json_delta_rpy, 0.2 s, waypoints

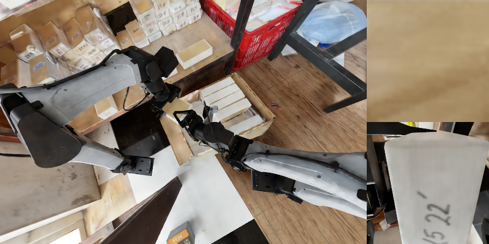R 196 75 126, 50 82 -29, -16 -24 -96, 98. L 267 137 100, -6 -10 -99, 85 -53 0, 84. Camera 54 -10 567, 29 17 -94, 10 -98 -15

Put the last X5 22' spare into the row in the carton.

{"right": {"position": {"x": 10.4, "y": 8.9, "z": -6.2}, "rotation": {"roll": 0.0, "pitch": -0.3, "yaw": -0.5}}, "left": {"grip": 0.60}}
